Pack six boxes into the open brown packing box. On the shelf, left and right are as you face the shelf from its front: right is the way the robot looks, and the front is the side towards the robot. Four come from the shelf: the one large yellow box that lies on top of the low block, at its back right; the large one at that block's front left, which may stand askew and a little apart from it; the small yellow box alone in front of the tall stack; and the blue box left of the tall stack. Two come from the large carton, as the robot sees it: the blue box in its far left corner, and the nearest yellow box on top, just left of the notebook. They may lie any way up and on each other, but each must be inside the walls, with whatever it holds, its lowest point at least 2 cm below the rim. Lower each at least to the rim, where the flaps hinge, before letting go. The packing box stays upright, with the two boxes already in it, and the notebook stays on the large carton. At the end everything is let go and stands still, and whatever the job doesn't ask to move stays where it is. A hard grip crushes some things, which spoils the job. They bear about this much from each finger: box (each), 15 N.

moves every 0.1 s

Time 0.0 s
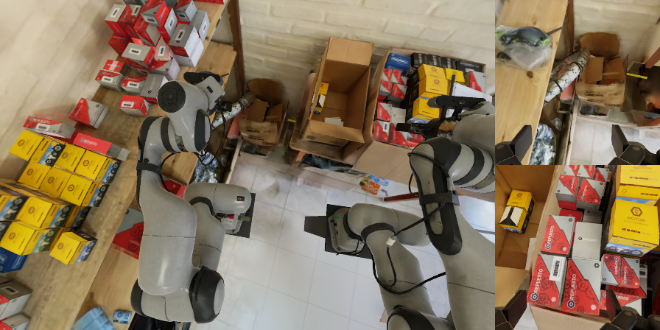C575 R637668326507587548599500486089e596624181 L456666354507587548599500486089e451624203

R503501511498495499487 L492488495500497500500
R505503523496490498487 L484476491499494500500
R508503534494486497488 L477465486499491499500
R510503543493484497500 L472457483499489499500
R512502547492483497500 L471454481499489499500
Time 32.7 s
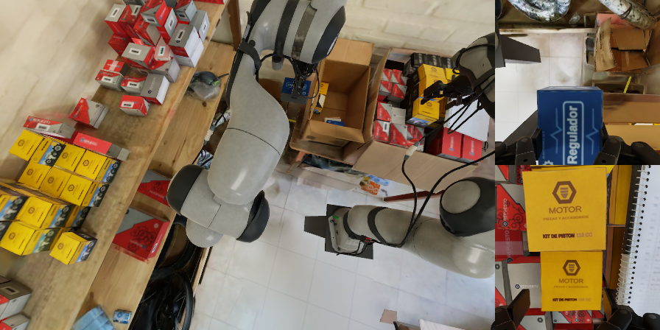C575 R669675351498600499595501469084e616596244 L534647356496600500527501596060e478599255

R505501503 L543509516
R505500502 L543508517502500502500
R505500502 L544507517
R504501501 L546506516
R502501500 L548506516
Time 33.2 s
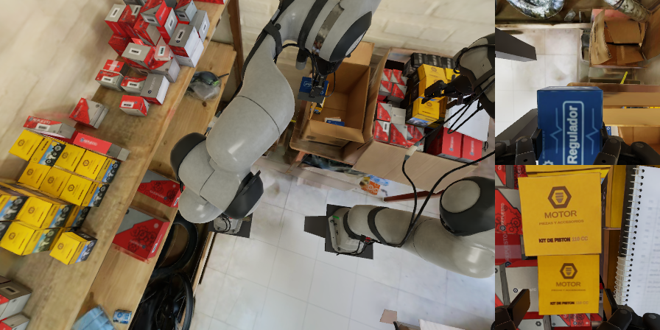C575 R670675352499600500595501468084e616596245 L550652359493600502527500596060e476599271

L549506516
L552507515
L554508513498500497500
L554509510497500498500
L554509509
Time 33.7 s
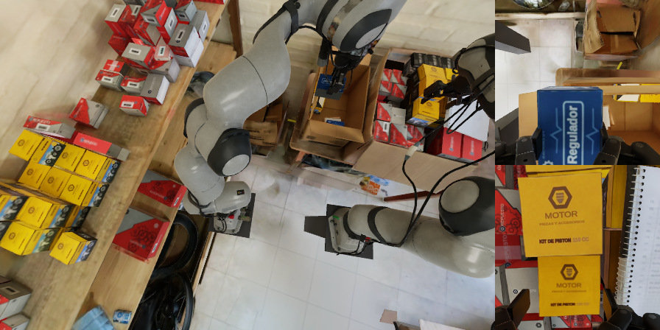C575 R670676352499600500595501468084e616596245 L568655364495600501528500596060e475604296

R501499499 L552507510
L551505509
L551504509
L550504509
L550504509
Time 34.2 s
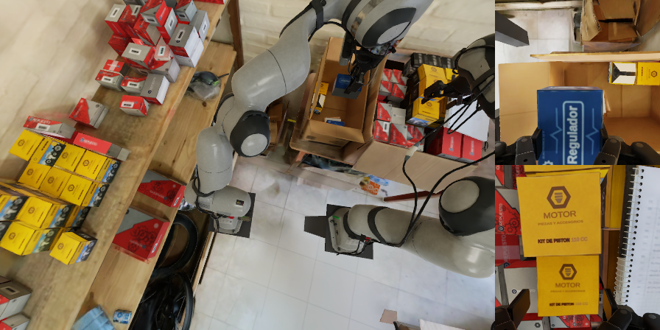C575 R670676352500600500595500468084e616596245 L586660367495600500528502596060e490617309

L547512508
L544519507
L540525507
L529531505
L521535504
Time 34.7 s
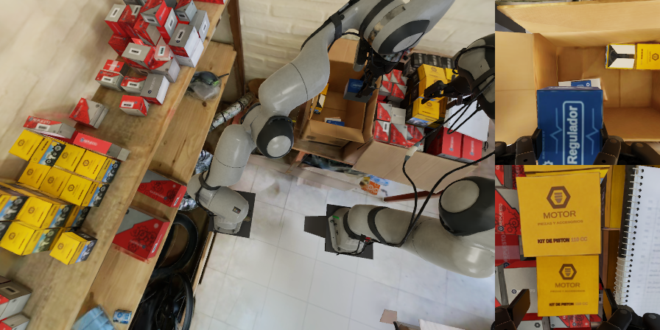C575 R670676352500600500595500468084e616596245 L600671369495600498528503596060e506631312

L514536503503499500500
L508536503504499500500
L503538500505500500500
L500540497504500501500
L497541495504500501500
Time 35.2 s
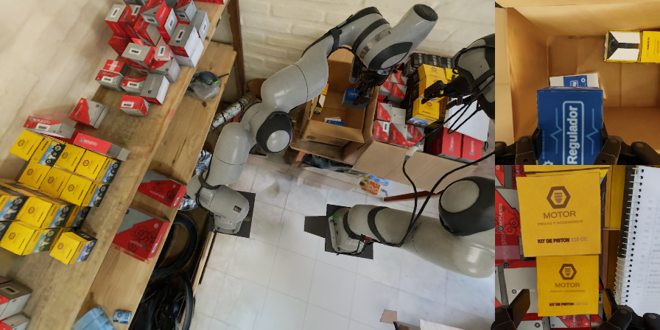C575 R670676352500600500595500468084e616596245 L605689372496600498527503596060e504634316

L496540492504500501500
L496539492504500501500
L495539492503500501500
L495538492503500501500
L496538492503500501500
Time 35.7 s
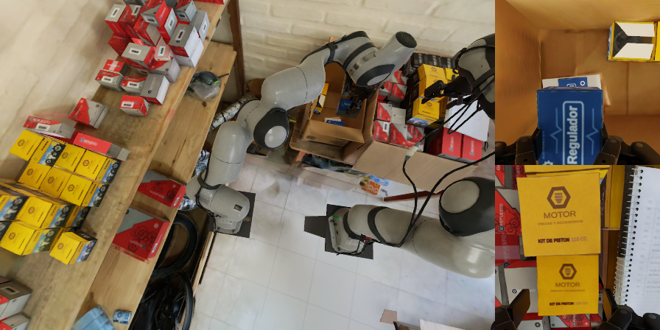C575 R670675352500600500595500468084e616596244 L605707372495600499527502596060e501634319

L498539492
L499540492
L501541493
L502542494
L503539494
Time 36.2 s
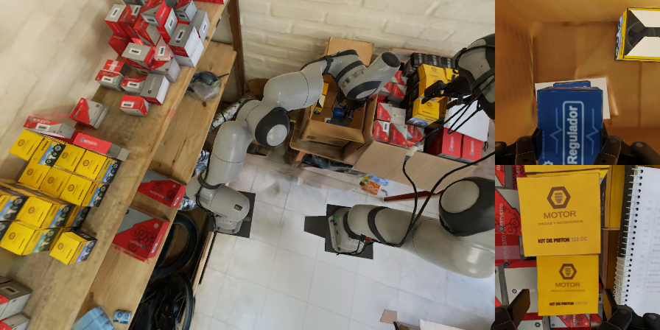C575 R670675352500600500595500468084e616596244 L605725371495600499527503596060e501636320

L503534495
L504527495503500500500
L504515496504500500500
L504510497504501500500
L503507498505501500500
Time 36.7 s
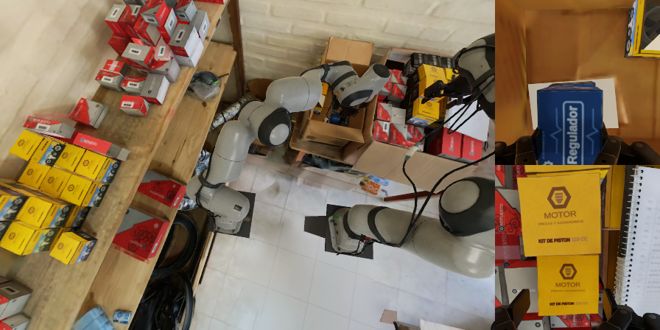C575 R670675352500600500595500468084e616596244 L605736370495600497526504596060e502640322

L502506499505501500500e504493492
L502506499505501500500e504493492
L502505498504501500500
L502501495
L502500495
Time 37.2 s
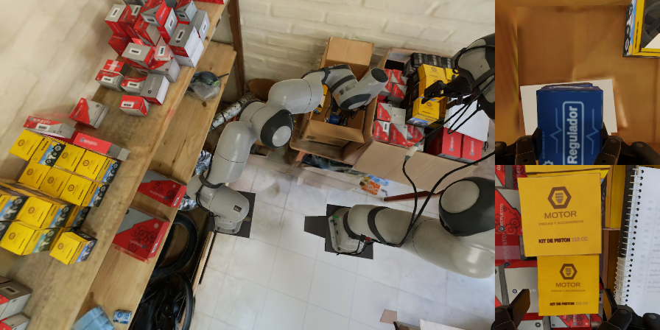C575 R670675352500600500595500468084e616596244 L605740371495600500527502596060e503641321

L501502495
L501504495
L501503495
L501502495
L501502495
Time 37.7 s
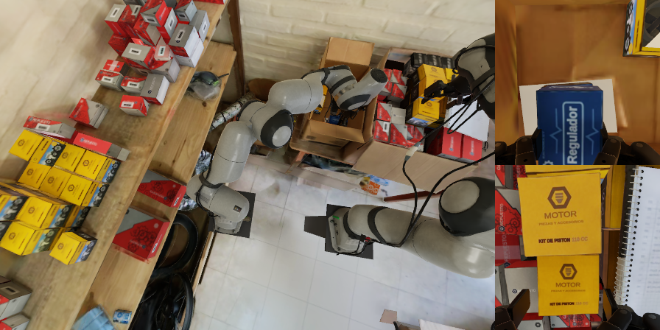C575 R670675352500600500595500468084e616596244 L605740371495600500527501596060e503641321

L501502495
L500501495
L500500496
L499498496
L499498496
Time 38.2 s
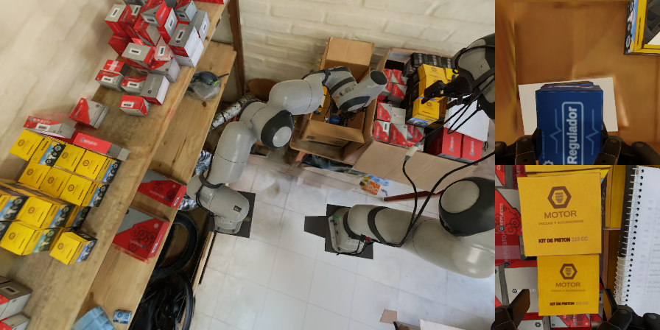C575 R670675352500600500595500468084e616596244 L606741370496600501527500596060e504640321

L499498497
L499498497
L498498498
L498499499
hold
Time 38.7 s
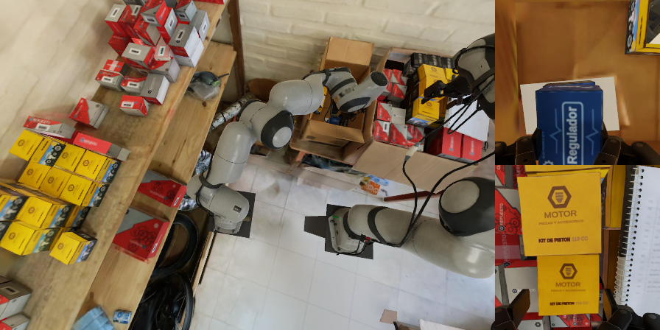C575 R670675352500600500595500468084e616596244 L606741369496600501527500596060e504639321

hold
hold
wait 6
R500506500 L499499501500500501529
R499513501 L499499501500500501529
R500515501 L500484501500500500528
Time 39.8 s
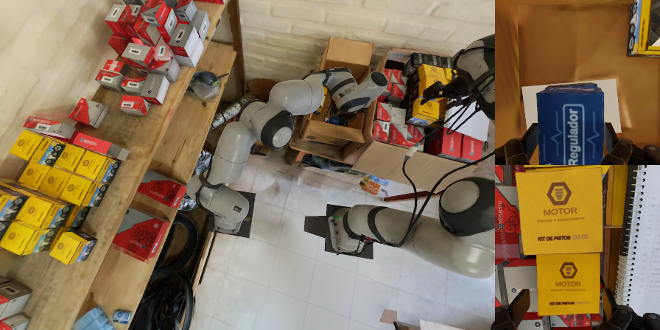C575 R669677351500600499595500468084e616596244 L605741369494600501527500596082e503639320

R501514502 L502468501500500499514
R502512504 L503454502
R502508505 L503456501
R503507505 L503454501
R503507506 L504455500e500487489
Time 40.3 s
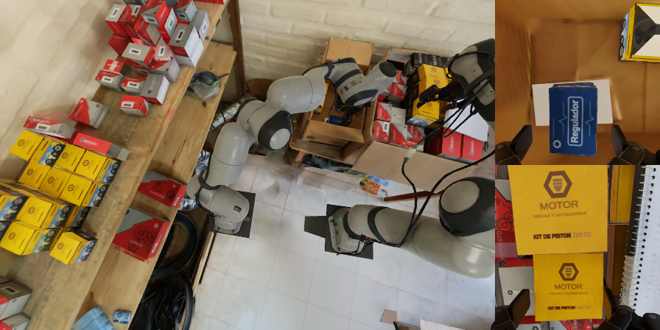C575 R669680350499600499595500468084e616596244 L604727369494600502525500597089e502634318

R502508506 L505454501e502489489
R502507506 L505462502
R502507506 L505460504
R502507506 L505459503500503500500
R502508506 L506455504500503500500
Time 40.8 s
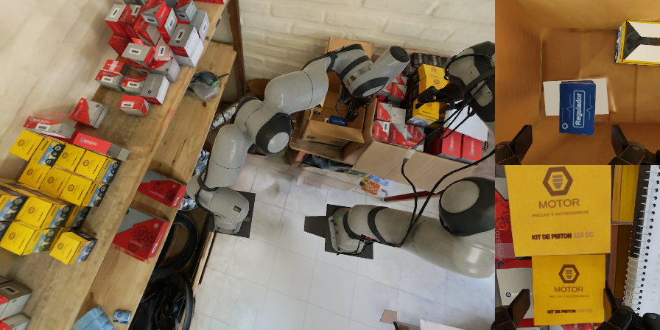C575 R669682350499600499595500468084e616596244 L604712369494600501524501597089e501629314

R502507506 L507462504500503499500
R502506506 L507460504500503499500
R503505507 L505459504500503499500
R503505507 L504454504500504499500
R503505507 L505461504500504498500
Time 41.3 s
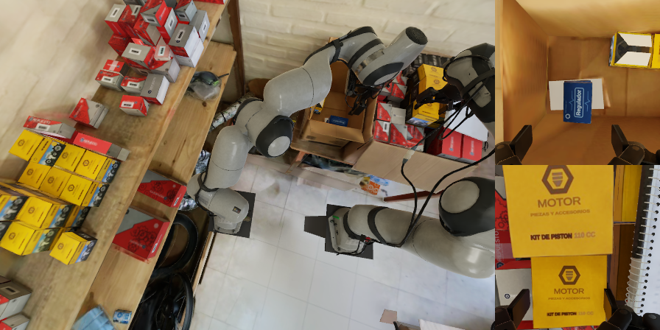C575 R668683350499600499595500468084e616596244 L603696369493600502524500597089e502627312

R503505507 L504460505500504498500
R503504506 L502459505499503498500
R503504506 L501455505499503498500
R502503506 L503463505499503498500
R502503505500501500490 L498463504499504498500
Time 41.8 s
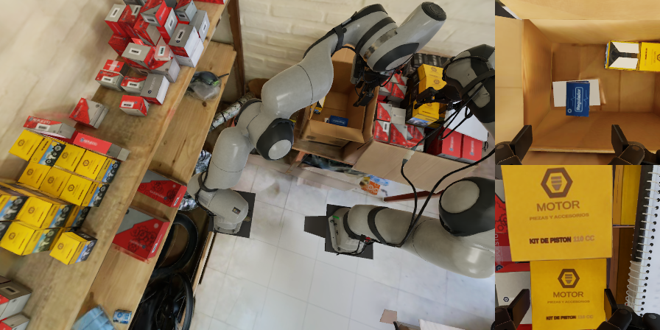C575 R669683351500600500595500468083e616596245 L602680369493600502524500597089e503626310

R501503504500501500490 L492464502499504498500
R501502503499501500491 L486462502499504499500
R500503502 L489471503499504499500
R500503502 L480475501499506499500
R500503502 L473481500499509499500e474473489
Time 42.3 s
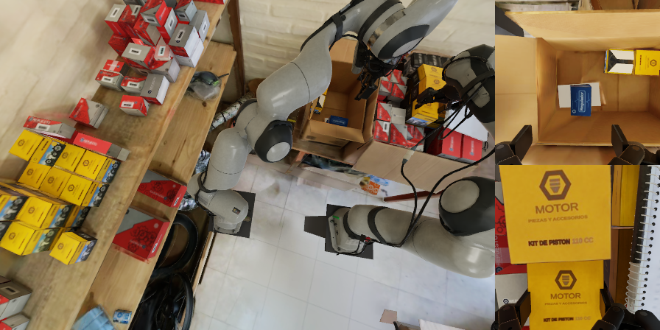C575 R669683351500600501594500467074e616596245 L597668368494600501527501596089e501623307

R500502502 L464484499499511499500e465466485
R500502502 L454487498500511500500
R500501502 L449490498501511500500
L447494496502511501500
R499494501 L447496495502511501500
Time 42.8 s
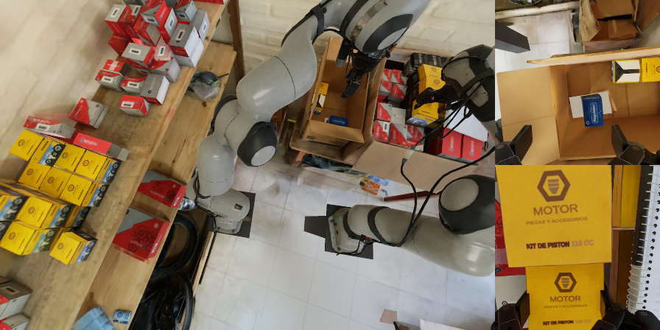C575 R669684352500600500594500467074e616596246 L581662366494600498537504593089e488611301

R498489501 L449497493502511500500
R498483500 L451497492502511500500
R494473499 L451496493502511500500
R491463498 L452494493502511500500
R490456497 L453493494502511499500
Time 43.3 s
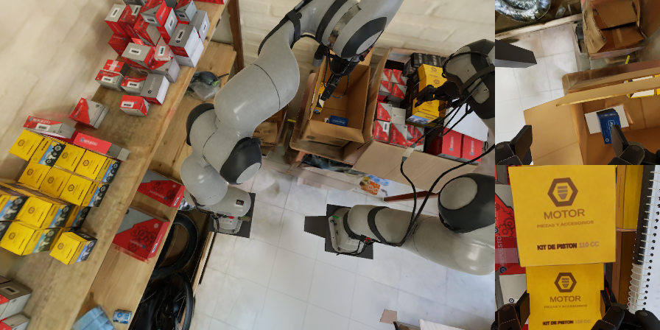C575 R668681353500600498594499467074e616596246 L562660362491600497546507589089e477602287

R483455497 L454491495503511499500
R477457498 L453490496503512499500
R471460498 L453489496503512498500
R466466498 L454488496503512498500
R463470498 L454488497503511498500
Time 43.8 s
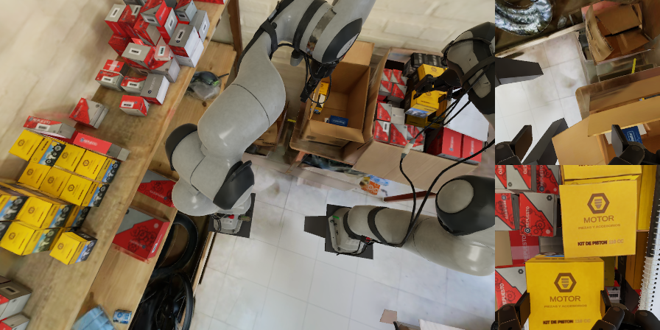C575 R660672356501600498594499467074e615596247 L544657359491600497555508583089e472598272

R462474499 L454487497503511498500
R472478495503499501500 L455487496503512499500
R483480492503499501500 L454486495502512499500
R492482489503500502500 L455486493502512499500
R497482487503500502500 L455485493501512499500
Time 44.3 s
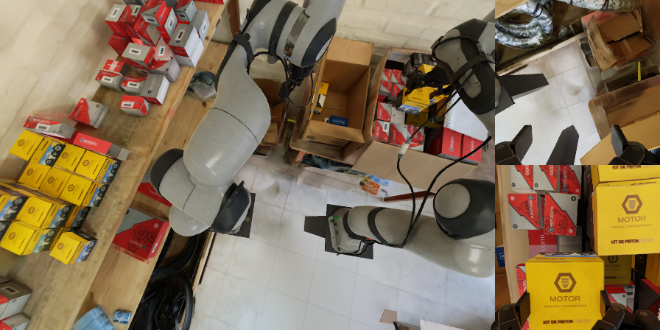C575 R652670359501600498595498468074e614596246 L526653356490599498563508577089e468597259

R497483487502500502500 L455485493501512499500
R497483487502500502500 L455485493501512499500
R497484489503500502500 L455485493501512499500
R498488492503500502500 L455485493501512499500
R498494495 L456485494501512499500
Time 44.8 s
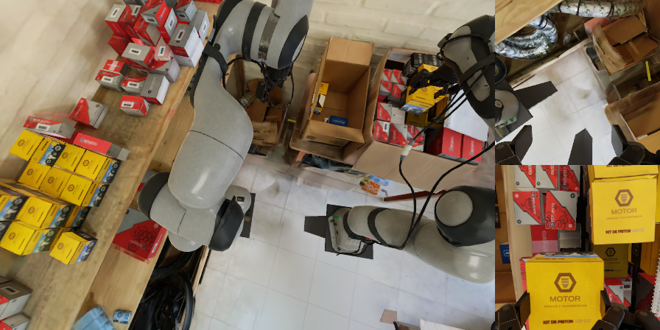C575 R652665356501600500594499467074e614596243 L509649352490599498571509570089e464598249

R498501497 L456485494502512500500
R499506499 L455485495502513500500
R499507501 L453485495502513501500
R500505502 L451484496502513502500
R501502504 L449484497503512503500
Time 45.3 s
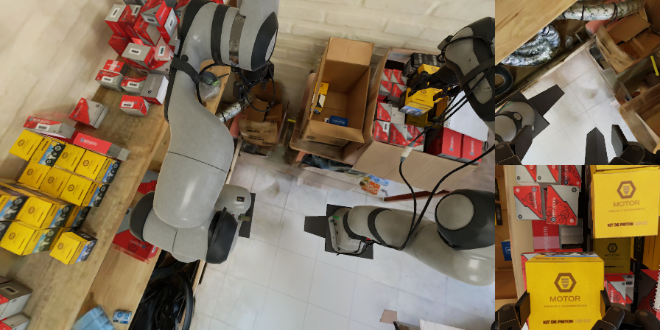C575 R651666354499600499594501467074e613596241 L492644349492600497578508562089e461599241

R502500505 L450484497503512503500
R502499505 L450485497503512503500
R502500504 L450484497502513503500
R502500503 L450484497502513504500
R501500502 L450484497502513504500
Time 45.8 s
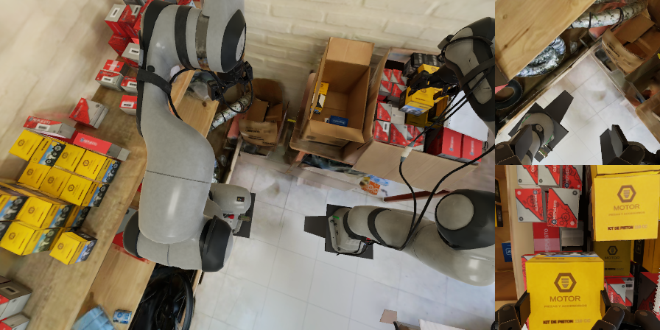C575 R651666355499600501595501468074e613596241 L475640345491600498584508553089e458601235

L450484497502513504500
L450484497502512504500
L450484497502512503500
L450484497502512503500
L450483497502513504500
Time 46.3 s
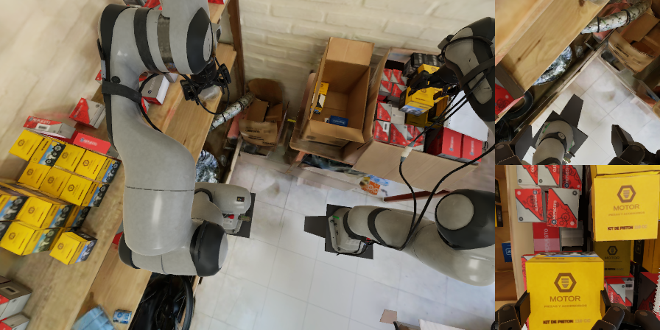C575 R651666355499600500595501468074e613596241 L457636342491600498589509544089e455603232

L450482497502513504500
L451481496502513504500e495502496
L452480496502512504500e496502497
L451479495501512505500
L449478494501512505500
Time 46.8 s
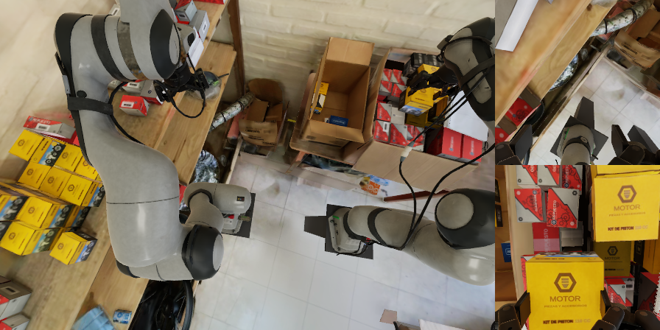C575 R651666355499600500595501468074e613596242 L440633338491600499594509534089e452604229

L449478493501512505500
L450478491501511505500
L450478488501511505500
L451478486501511505500
L452480483501512505500
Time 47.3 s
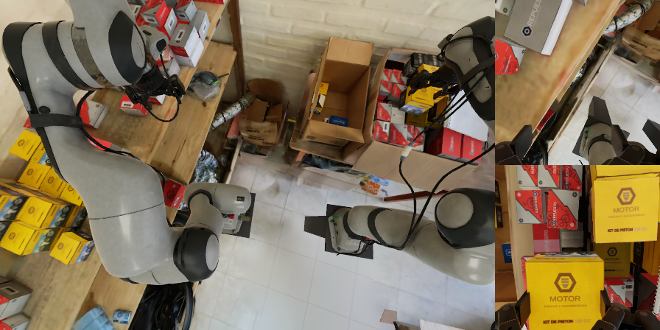C575 R651666356500600501595501468074e613596242 L423629331490599500597510523089e450606226

L453481481501512505500
L454483480501512505500
L455485477501511505500
L456487475501511505500
L458488474501511505500
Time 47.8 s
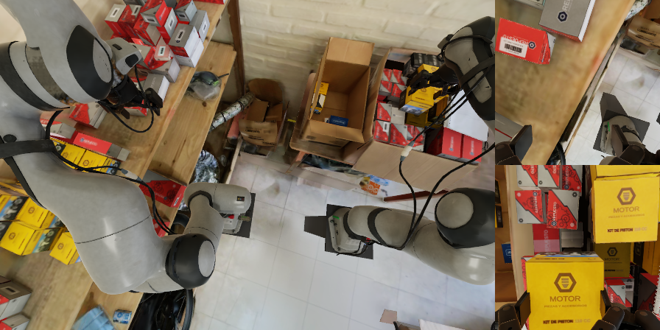C575 R651666356500600501595501468074e613596242 L408627321489599501599511513089e448609221

L459489471501511505500
L461489469501512505500
L462489468501512505500
L463489467501511505500
L464489466501511505500
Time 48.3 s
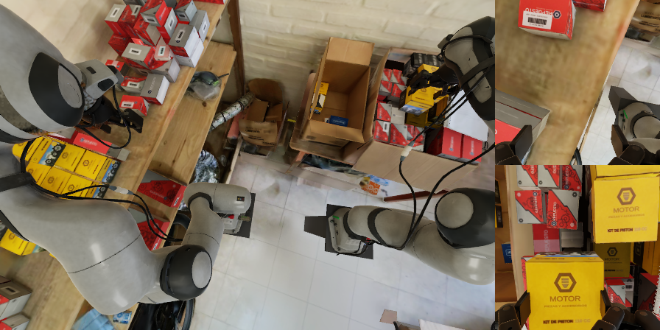C575 R651666356500600500595501468074e613596242 L396627308489599501599511502089e445614215

L465489465501511506500
L465488464501511506500
L465487463501511506500
L465487463501511505500
L465487463501511505500
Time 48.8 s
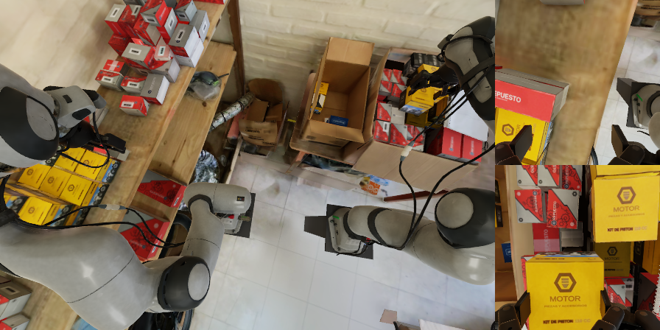C575 R651666356499600500595501468074e613596242 L386626293489599503599512491089e444620208

L465487463501511505500
L465486463500510506500e497510491
L465486462500510506500e497510492
L465487462500510506500
L465487462500510506500
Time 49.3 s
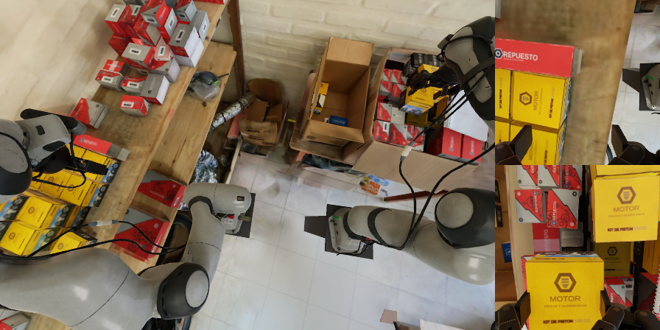C575 R651666356499600500595501468074e613596242 L376626278488599504597513480089e443625204

L462493465500510505500
L460499469500509505500
L460502474500508505500
L468500484500506505500
L471501493501505506500
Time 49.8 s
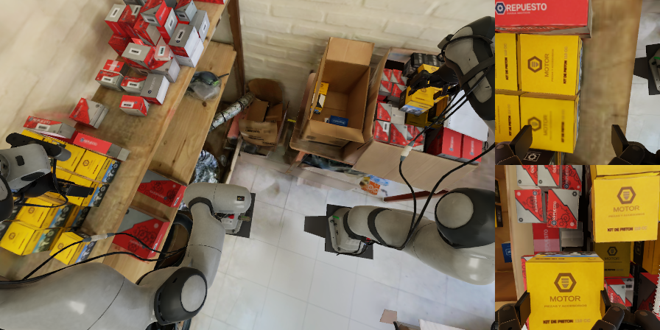C575 R651666356499600500595501468074e613596242 L366630266489599504595512473089e441629201

L473501500501503506500
L473501503501503507500
L475502505501503506500
L477502505501503507500
L479500505501503507500
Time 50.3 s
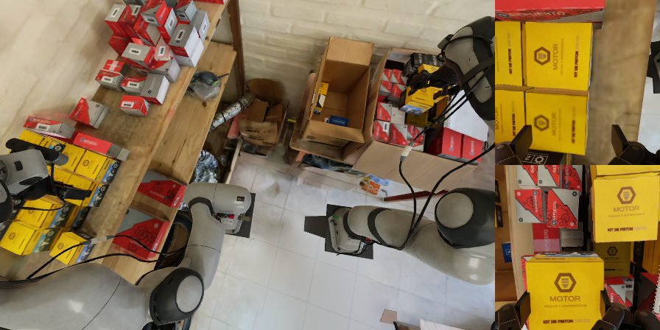C575 R651666356499600500595501468074e613596242 L361634265490599504595511472089e440630200

L480499504501503507500
L481498504501503507500
L481498504501503507500
L481497504501503507500
L483495504501503507500
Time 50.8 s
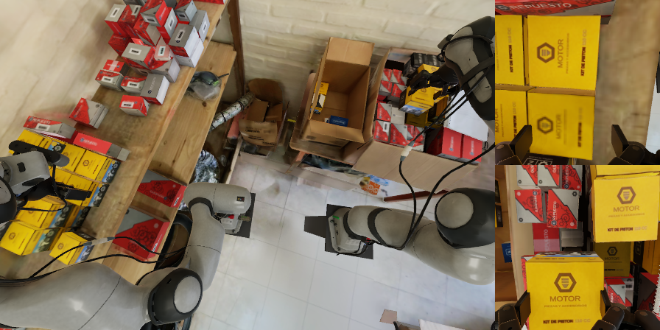C575 R651666356499600500595501468074e613596242 L358637265489599504595511472089e439631200

L484493504501503507500
L486491504501502507500
L486491504501502507500
L487491504501502507500
L487491504501502507500
L490492504501502506500
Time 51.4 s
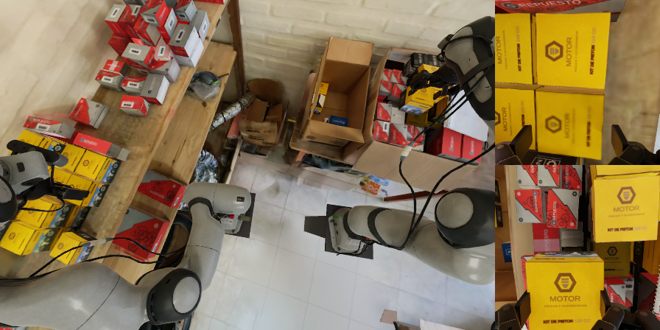C575 R651666356499600500595501468074e613596242 L355637266486599504595514471089e438632200

L495493503501502504500
L498495501
L500497499
L501498499
L501499499
